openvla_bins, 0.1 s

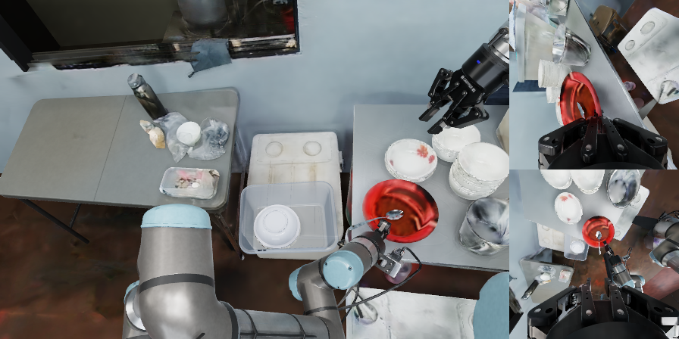R 364 -97 722, -38 60 71, 22 80 -56, 32. L 367 181 992, 59 -12 80, -31 88 36, 4. Camera 1072, -16 -54 -83

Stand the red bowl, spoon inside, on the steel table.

128 128 128 128 128 128 92 129 133 135 128 128 128 0
